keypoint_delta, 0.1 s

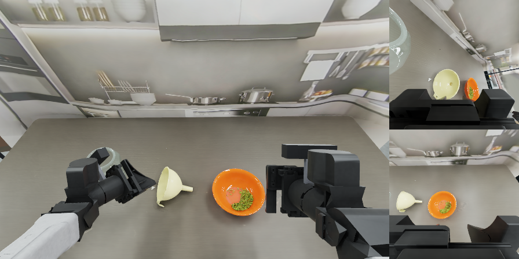R 213 472 246, 2 68 73, 100 0 -2, 74. L -141 560 335, 51 46 73, 68 -73 -2, 43. Camera 694, 0 69 72, 100 0 0

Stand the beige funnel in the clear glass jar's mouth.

R500500500500500500500500500 L504489506508491498504500501
